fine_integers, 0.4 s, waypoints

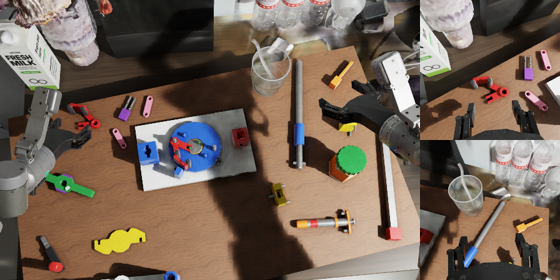R 469 -313 226, 78 25 -58, 29 -96 -3, 72. L 562 228 136, 64 -30 -70, -43 -90 -1, 57. Camera 169 19 1042, 31 -7 -95, -23 -97 0
46934,-31339,22584,-26327,-3734,-13543,7240,56221,22818,13563,26900,-6215,11243,5737

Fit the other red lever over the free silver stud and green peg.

46934,-31339,22584,-26327,-3734,-13543,7240,59291,23484,11516,27195,-5362,11363,5808
